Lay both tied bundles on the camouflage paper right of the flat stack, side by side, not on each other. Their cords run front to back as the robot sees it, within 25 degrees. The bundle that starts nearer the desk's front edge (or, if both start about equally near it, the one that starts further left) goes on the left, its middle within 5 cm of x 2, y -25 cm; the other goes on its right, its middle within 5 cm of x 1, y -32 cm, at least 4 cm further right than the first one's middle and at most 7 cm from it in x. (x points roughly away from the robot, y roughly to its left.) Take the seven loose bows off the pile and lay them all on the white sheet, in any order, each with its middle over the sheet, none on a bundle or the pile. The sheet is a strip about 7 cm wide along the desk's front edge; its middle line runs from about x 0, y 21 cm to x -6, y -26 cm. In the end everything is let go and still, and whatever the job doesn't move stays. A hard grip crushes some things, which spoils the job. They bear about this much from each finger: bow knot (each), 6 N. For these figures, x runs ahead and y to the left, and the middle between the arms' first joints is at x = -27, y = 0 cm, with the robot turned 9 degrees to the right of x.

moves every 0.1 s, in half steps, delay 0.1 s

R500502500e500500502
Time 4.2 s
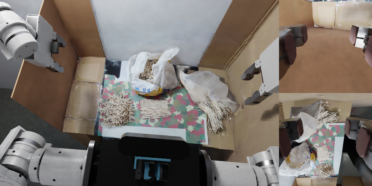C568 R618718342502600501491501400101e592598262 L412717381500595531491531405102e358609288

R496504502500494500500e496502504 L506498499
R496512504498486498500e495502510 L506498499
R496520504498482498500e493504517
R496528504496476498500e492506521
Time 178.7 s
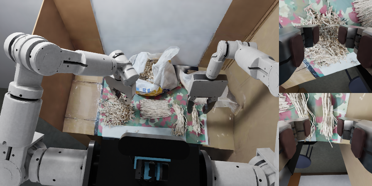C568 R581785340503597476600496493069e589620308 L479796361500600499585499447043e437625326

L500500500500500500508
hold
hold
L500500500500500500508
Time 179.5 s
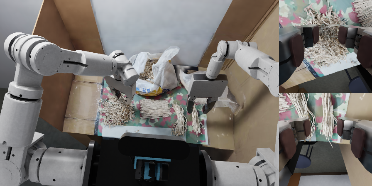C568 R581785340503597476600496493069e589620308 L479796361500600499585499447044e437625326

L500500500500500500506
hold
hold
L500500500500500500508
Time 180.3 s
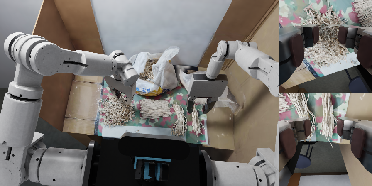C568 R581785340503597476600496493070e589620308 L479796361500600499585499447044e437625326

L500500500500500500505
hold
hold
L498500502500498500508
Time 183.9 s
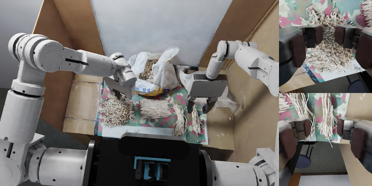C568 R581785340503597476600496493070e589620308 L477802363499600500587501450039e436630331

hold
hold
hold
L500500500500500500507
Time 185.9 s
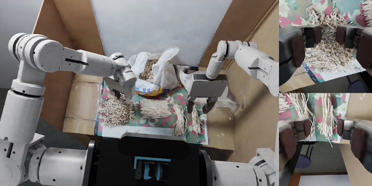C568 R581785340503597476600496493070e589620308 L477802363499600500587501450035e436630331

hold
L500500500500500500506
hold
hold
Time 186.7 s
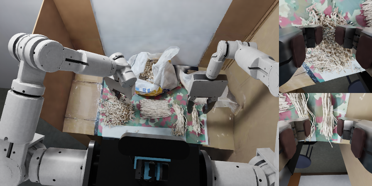C568 R581785340503597476600496493070e589620308 L477802363499600500587501450035e436630331

hold
hold
hold
hold
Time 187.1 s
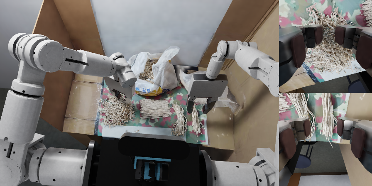C568 R581785340503597476600496493070e589620308 L477802363499600500587501450035e436630331

hold
hold
hold
hold
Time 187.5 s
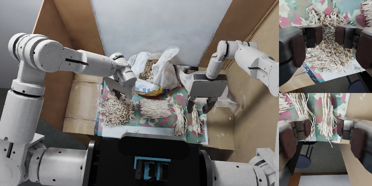C568 R581785340503597476600496493070e589620308 L477802363499600500587501450035e436630331

hold
hold
hold
hold
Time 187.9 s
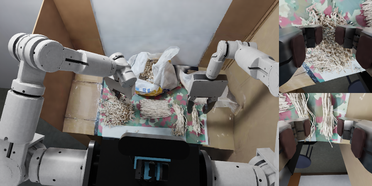C568 R581785340503597476600496493069e589620308 L477802363499600500587501450035e436630331

hold
hold
hold
hold
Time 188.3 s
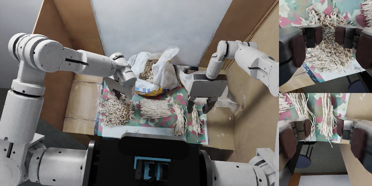C568 R581785340503597476600496493070e589620308 L477802363499600500587501450035e436630331

hold
hold
hold
L500496500
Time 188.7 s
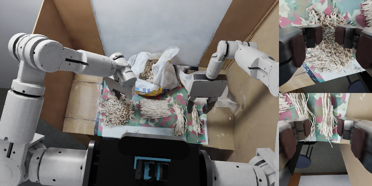C568 R581785340503597476600496493069e589620308 L477802363499600500587501450035e436630331

L500492500
L500478500
L500466502
L500462502
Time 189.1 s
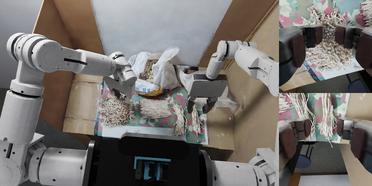C568 R581785340503597476600496493070e589620308 L477799363499600500587501450035e435628330

L500462502
L502474502
L502486502
L500494500
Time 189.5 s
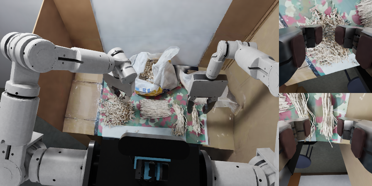C568 R581785340503597476600496493070e589620308 L477793363499600500587501450035e433625328

hold
hold
hold
hold
L500496500
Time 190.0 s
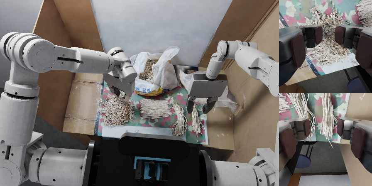C568 R581785340503597476600496493069e589620308 L477793363499600500587501450035e433625328

L500492500
L500482500
L500476500
L502480498
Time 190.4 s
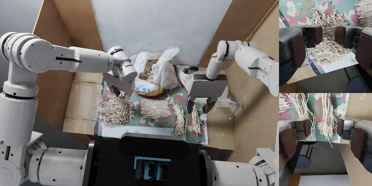C568 R581785340503597476600496493070e589620308 L477790363499600500587501450035e432624327

L499486494500498500500
L495494468494490501500
L493498444492484503500
L491500424490478503500
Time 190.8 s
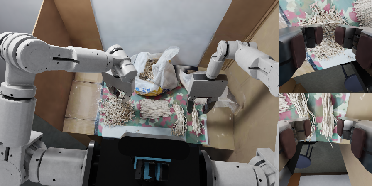C568 R581785340503597476600496493069e589620308 L476788357499600497590500456035e431621325

L489500417488476503500e488490495
L489500415488476503500e482492500
L490500412488476503500
L488500411486476505500
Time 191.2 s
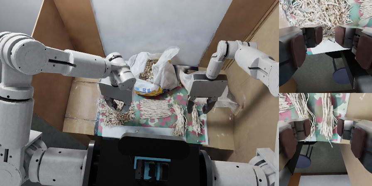C568 R581785340503597476600496493070e589620308 L474788339498599487596499474035e430619323

L488498413488476505500
L489510421490476503500e483500508
L490522429490478503500e482510520
L494546450492488501500
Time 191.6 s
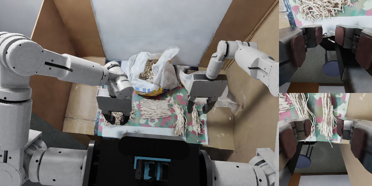C568 R581785340503597476600496493070e589620308 L473791321499598479600500492035e430620324

L496564476496496500500
L495572490
L496576494
L496574496
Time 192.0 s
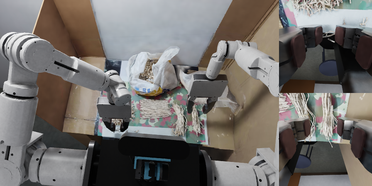C568 R581785340503597476600496493069e589620308 L472804319499597477600499493035e434626329

L496570494
L498546496
L498526496
L500510498500500500509
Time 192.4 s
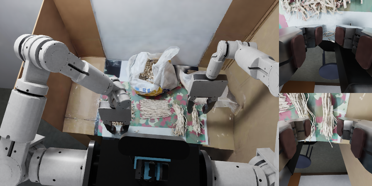C568 R581785340503597476600496493070e589620308 L472814319499597477600500493035e439633332

L500500498500500500509
L500496500500500500510
L500496502500498500514
hold
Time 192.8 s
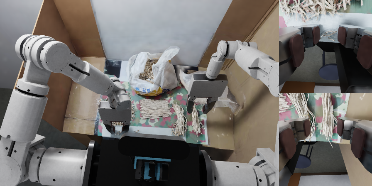C568 R581785340503597476600496493070e589620308 L472814319499597477600500493050e439634332

L500500500500500500506
hold
hold
L500500500500500502508
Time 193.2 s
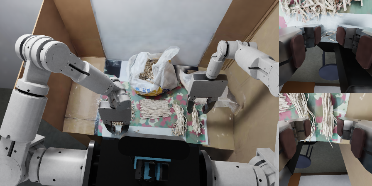C568 R581785340503597476600496493070e589620308 L472814319499597477600500493053e439634332

hold
Le491502507
L500500498500500500508e491502507
hold
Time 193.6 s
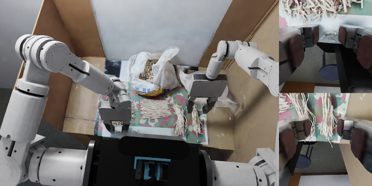C568 R581785340503597476600496493070e589620308 L472814319498597478600501494047e438633332

L498486500
L500472502
L497424510502506498500
L492384521504512498507
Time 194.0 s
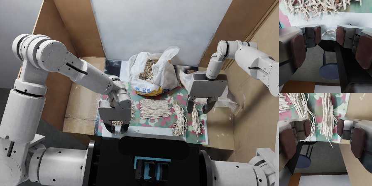C568 R581785340503597476600496493070e589620308 L470803319497597478599501490051e432627329

L475388562514532495500
L458410594521552492500
L447450605523558490509
L445486609523560490500e450472478
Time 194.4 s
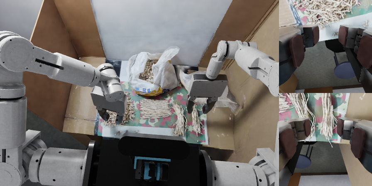C568 R581785340503597476600496493069e589620308 L464788335498600491591498458046e422617324

L459530578518542494500e496496494
L472560551512524497506
L483558517504512500500
L492544503500504500507
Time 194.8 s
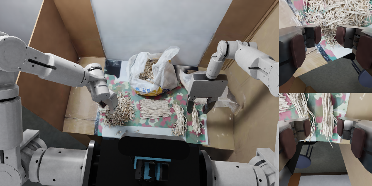C568 R581785340503597476600496493069e589620308 L457798347500600500579500439052e420617324

L500524498e526510502
L500508496e518502494
L500500498500500502508
hold
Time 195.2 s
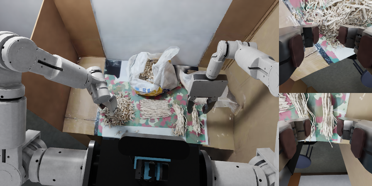C568 R581785340503597476600496493070e589620308 L456800346499600499579500438046e424619325

hold
L502500500500500498509
hold
hold
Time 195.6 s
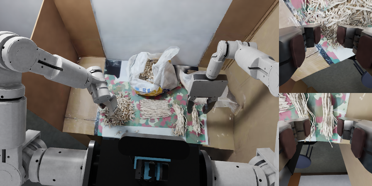C568 R581785340503597476600496493069e589620308 L457800347500600500579500438047e424619325

L500500500500500500506
hold
L500500500500500500505
hold
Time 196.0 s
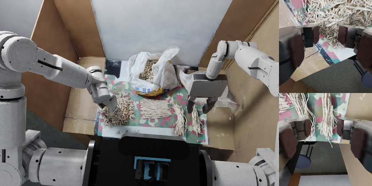C568 R581785340503597476600496493070e589620308 L457800347499600500579500438047e423619325

hold
L500500500500500500509
hold
hold
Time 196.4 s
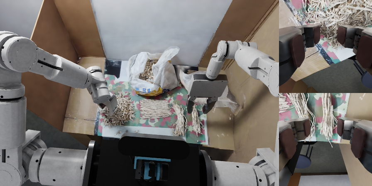C568 R581785340503597476600496493069e589620308 L457800347499600500579500438046e423619325

L500500500500500500507
hold
hold
L500500500500500500508
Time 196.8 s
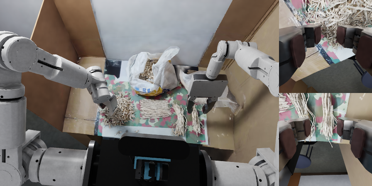C568 R581785340503597476600496493070e589620308 L457800347499600500579500438053e423619325

hold
L500500500500500500505
hold
hold
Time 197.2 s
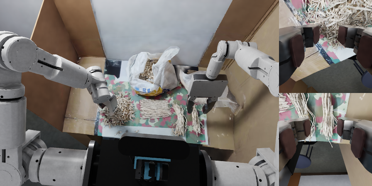C568 R581785340503597476600496493069e589620308 L457800347499600500579500438044e423619325

L500500500500500500509
hold
hold
L500500500500500500508
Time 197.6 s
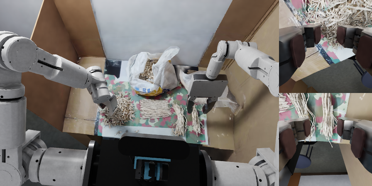C568 R581785340503597476600496493070e589620308 L457800347499600500579500438053e423619325

hold
hold
L500500500500500500505
hold
